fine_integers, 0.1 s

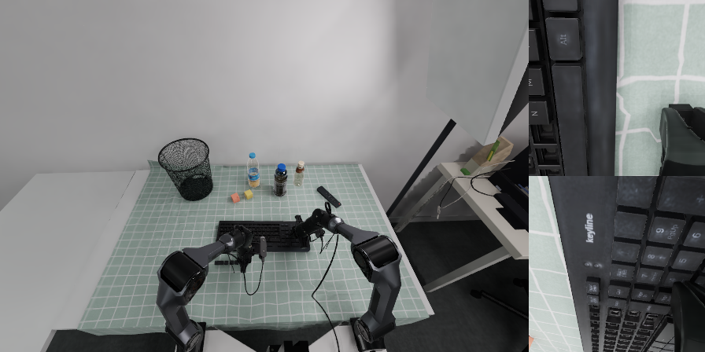R 343 -87 38, 12 41 -90, -98 -7 -17, 0. L 246 120 24, -2 1 -100, -100 3 2, 13. Camera -85 46 918, 67 -1 -74, -3 -100 0
34296,-8691,3849,-20251,18256,2661,0,24621,12002,2434,21841,-22492,-334,1322

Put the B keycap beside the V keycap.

32858,-9940,1550,-20754,18697,2893,0,24602,11795,2346,21745,-22597,-373,0
